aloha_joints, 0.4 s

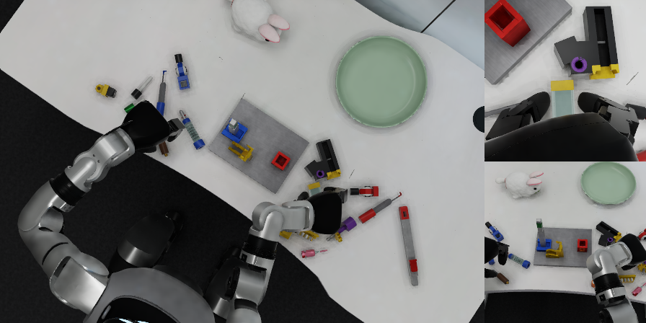R joints -35 10 -1 29 -72 74 5, 347 -151 12, 25 22 -94, 67 -75 0, 33, tips -11 54 135, -12 95 132, -47 33 64. L joints -5 50 -9 -11 37 -3 -29, 278 189 80, -9 -15 -98, 86 -51 0, 25, tips 5 65 124, 7 97 131, 44 39 55. Camera 242 -26 1392, 6 4 -100, 50 -87 0
[-0.091, 0.879, -0.160, -0.197, 0.645, -0.047, -0.513, 0.26, 0.005, 0.065, 0.124, 0.007, 0.097, 0.131, 0.044, 0.039, 0.055, -0.606, 0.177, -0.019, 0.503, -1.254, 1.286, 0.082, 0.35, -0.011, 0.054, 0.135, -0.012, 0.095, 0.132, -0.047, 0.033, 0.064]

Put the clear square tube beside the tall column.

[-0.091, 0.879, -0.160, -0.197, 0.645, -0.047, -0.513, 0.32, 0.005, 0.066, 0.124, 0.007, 0.097, 0.131, 0.044, 0.039, 0.055, -0.606, 0.178, -0.003, 0.500, -1.245, 1.279, 0.092, 0.42, -0.011, 0.054, 0.135, -0.012, 0.094, 0.132, -0.047, 0.033, 0.064]
